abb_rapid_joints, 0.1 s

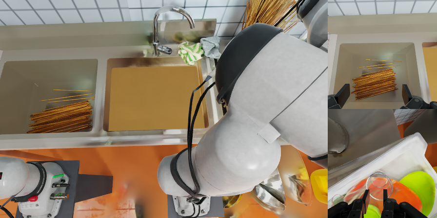R joints 0 6 -49 -117 2 126 -32, 392 -748 263, 3 -12 -99, -30 -95 10, 27. L joints 3 -63 8 -160 4 123 7, 345 362 389, 45 0 -89, -1 -100 -1, 90. Camera -11 -193 882, 35 -1 -94, -2 -100 0
T_ROB_R: MoveAbsJ [0.2,6.2,-48.7,-116.9,1.5,126.2,-31.6], vmax, fine, tool0;
T_ROB_R: g_MoveTo 27.3;
T_ROB_L: MoveAbsJ [3.3,-62.9,7.6,-159.8,4.2,122.9,7.2], vmax, fine, tool0;
T_ROB_L: g_MoveTo 89.6;

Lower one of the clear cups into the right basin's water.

T_ROB_R: MoveAbsJ [0.0,6.5,-48.7,-117.1,1.7,126.9,-31.9], vmax, fine, tool0;
T_ROB_R: g_MoveTo 27.6;
